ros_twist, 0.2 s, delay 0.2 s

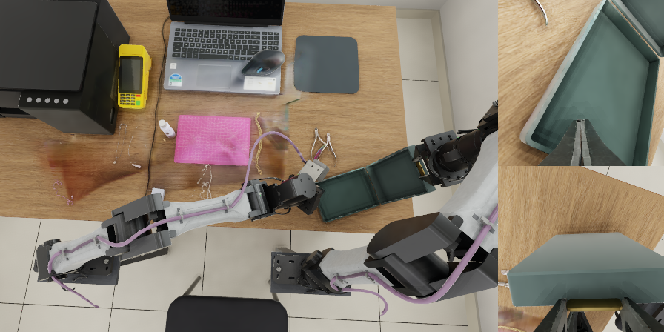R 246 -520 192, -1 4 -100, -95 -31 0, 35. L 208 -334 27, 20 -77 -61, -58 -60 56, 0. Camera 89 -142 808, 23 1 -97, 4 -100 0

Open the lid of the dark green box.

right_twist: {linear: {x: 0.004, y: -0.016, z: -0.005}, angular: {x: 0.00, y: 0.01, z: -0.02}}
right_gripper: {position: 0.032}
left_twist: {linear: {x: 0.000, y: 0.000, z: -0.002}, angular: {x: 0.00, y: 0.01, z: -0.03}}
left_gripper: {position: 0.000}
